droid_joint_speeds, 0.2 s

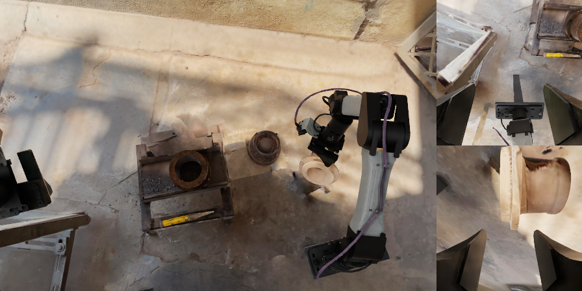R joints -19 154 88 -43 -7 -70, 297 -426 167, -27 23 -94, 72 -60 -35, 59. L joints 11 86 111 -86 5 10, 283 354 672, 48 0 -88, 0 -100 0, 86. Camera 100 16 1328, 27 -7 -96, -24 -97 0

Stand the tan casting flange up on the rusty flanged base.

[-0.01, 0.13, -0.05, 0.18, -0.02, 0.00, 0.41, 0.00, 0.00, 0.00, 0.00, 0.00, 0.00, 0.01]
